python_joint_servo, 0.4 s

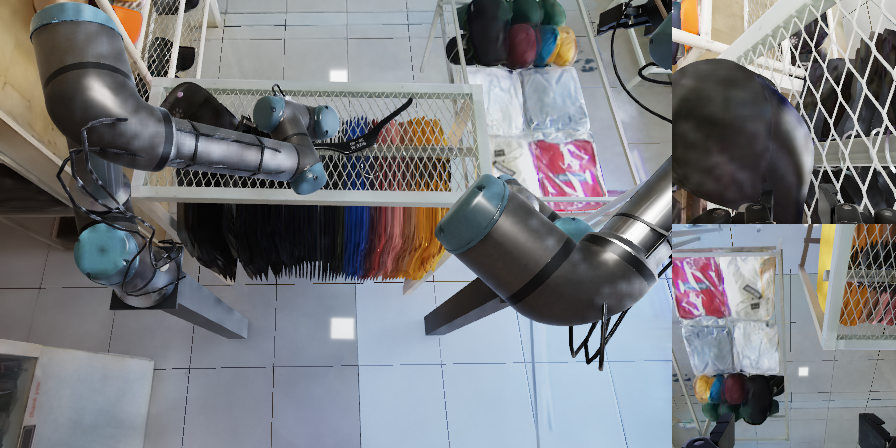R joints 44 -126 111 -95 -71 -41, 373 -551 692, 47 -1 -88, 2 100 0, 87. L joints 21 -67 114 -92 -59 -250, 378 256 318, 25 75 -61, -8 -61 -79, 36. Camera -259 17 1338, 35 -1 -94, -2 -100 0
right.servo_j([0.766, -2.199, 1.931, -1.657, -1.236, -0.721])
right.gripper.move(0.087)
left.servo_j([0.374, -1.164, 1.981, -1.606, -1.035, -4.360])
left.gripper.move(0.036)

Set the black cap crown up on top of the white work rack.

right.gripper.move(0.088)
left.servo_j([0.309, -1.232, 1.800, -1.336, -1.081, -4.412])
